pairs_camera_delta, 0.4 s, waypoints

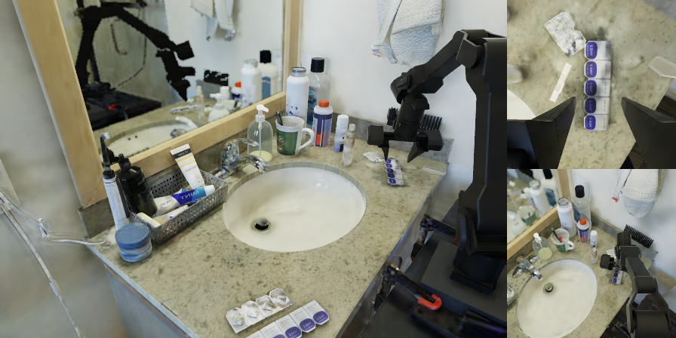R 408 -32 965, 6 72 69, 97 11 -20, 56. Camera 524, -1 -86 -51

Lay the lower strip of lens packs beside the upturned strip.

position x=+2 y=+32 z=+32 rotation rx=+0.1 ry=+0.2 rz=+0.0 grip=+1
